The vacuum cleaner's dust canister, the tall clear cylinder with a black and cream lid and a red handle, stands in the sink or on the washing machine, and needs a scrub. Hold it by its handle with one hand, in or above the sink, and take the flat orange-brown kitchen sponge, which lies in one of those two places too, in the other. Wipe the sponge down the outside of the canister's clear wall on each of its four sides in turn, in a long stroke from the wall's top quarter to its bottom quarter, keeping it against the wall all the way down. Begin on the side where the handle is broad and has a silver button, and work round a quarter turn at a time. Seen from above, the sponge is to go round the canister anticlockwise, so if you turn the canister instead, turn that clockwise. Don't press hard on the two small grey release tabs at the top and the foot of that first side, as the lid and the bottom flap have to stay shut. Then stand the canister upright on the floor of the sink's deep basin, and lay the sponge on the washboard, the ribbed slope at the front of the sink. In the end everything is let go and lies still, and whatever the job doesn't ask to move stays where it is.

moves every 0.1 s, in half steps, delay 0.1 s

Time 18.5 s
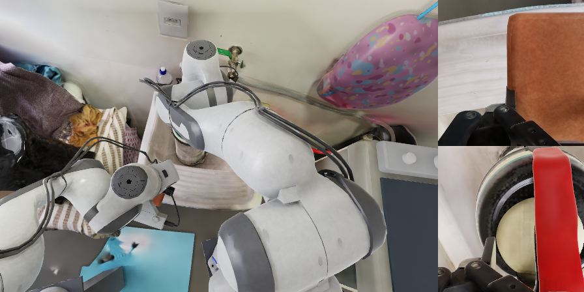C571 R506708344500600498452499412087e536583246 L475720284505599513405501532064e410584208

R497524497504498501460
R496514499504498501460
R496508499504498501460
R498504501504500501460
R499502498503500501460
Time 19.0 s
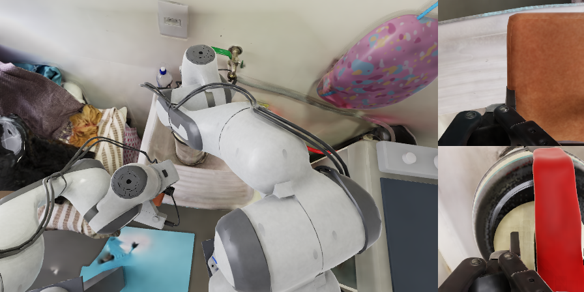C571 R506710344500600499453500412043e536583247 L475720284505599513405501532064e410584208

R501500497503500501460
R501500497503500501466
R501500497501500502466
R502500499500500500466
hold
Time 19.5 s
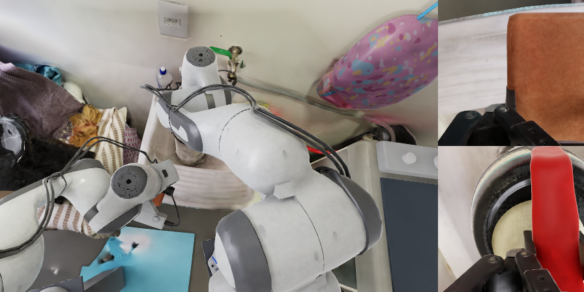C571 R505711344500600500453500412034e536583247 L475720284505599513405501532064e410584208

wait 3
R502488499
R502478499
R503464497
R505452494
R505452494
R505452494
R503452495
R503452495
R501456497
R501466502
R501480504
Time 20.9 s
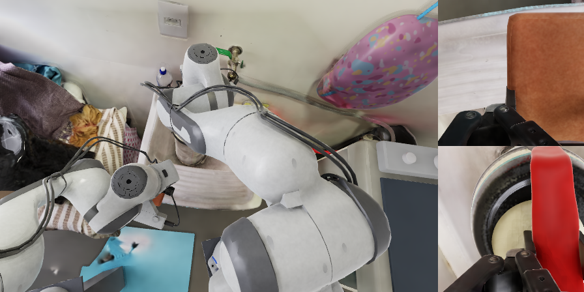C571 R506705342499600499453499412034e538582244 L475720284505599513405501532064e410584208

R502496506
R500506506
R497510505
R497510505
R497510505
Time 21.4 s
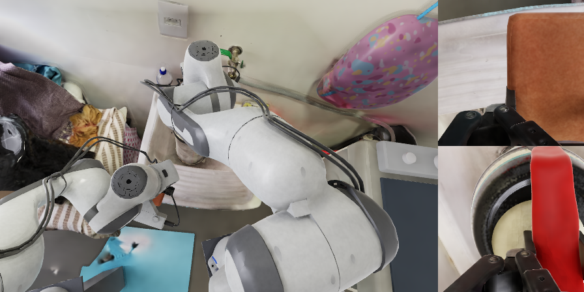C571 R506704342500600500453500411034e539582243 L475720284505599513405501532064e410584208

R496508508
R496504508
R495502506
R497500503
hold
